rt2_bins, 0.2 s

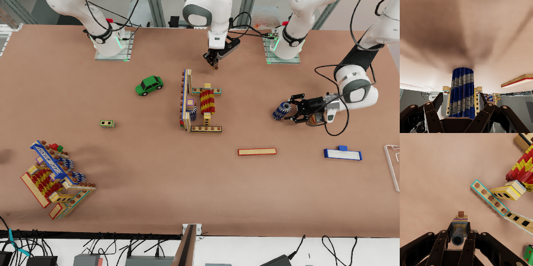R 180 90 139, 1 1 -100, 67 -74 0, 31. L 420 448 65, -2 -86 -51, 100 -3 0, 80. Camera 839 24 935, -32 0 -95, -1 100 0

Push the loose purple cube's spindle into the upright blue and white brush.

0 132 124 149 143 133 126 255 128 139 147 125 119 122 22
